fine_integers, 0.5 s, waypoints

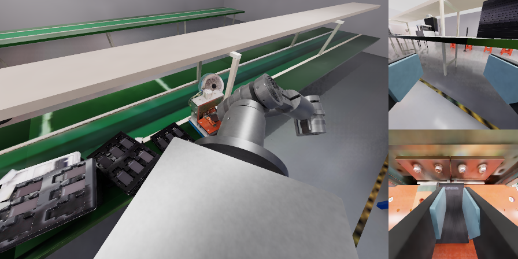R 169 -745 141, 59 -39 -71, -55 -84 0, 21. L 330 399 -23, 100 0 -2, 0 -100 1, 82. Base. Head -67 50. Camera 38 -57 784, 24 -60 -76, -92 -39 1
16855,-74547,14080,26055,-7777,10700,2098,33037,39916,-2339,22393,127,21904,8200,0,0,0,-11662,8767

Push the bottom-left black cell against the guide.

16928,-74800,13791,25985,-7823,10692,1982,33048,39884,-2284,22383,107,21901,8200,-21,-7,7,-11640,8767
